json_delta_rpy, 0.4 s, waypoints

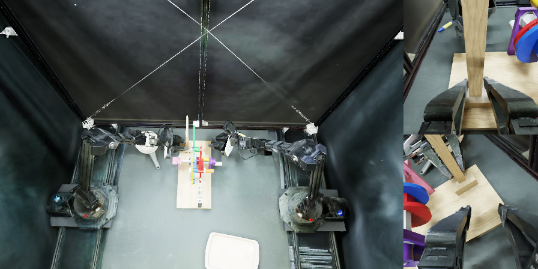R 305 -58 68, 20 88 -44, 88 -36 -32, 32. L 293 62 51, 1 -97 -26, -100 -1 0, 19. Camera -218 11 1249, 43 -1 -90, 2 -100 2

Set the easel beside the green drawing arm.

{"right": {"position": {"x": 22.6, "y": -110.0, "z": -15.1}, "rotation": {"roll": -4.8, "pitch": -7.6, "yaw": -2.7}, "grip": 0.48}, "left": {"position": {"x": 1.2, "y": 26.6, "z": 7.0}, "rotation": {"roll": 0.0, "pitch": 0.0, "yaw": 0.1}, "grip": 0.55}}
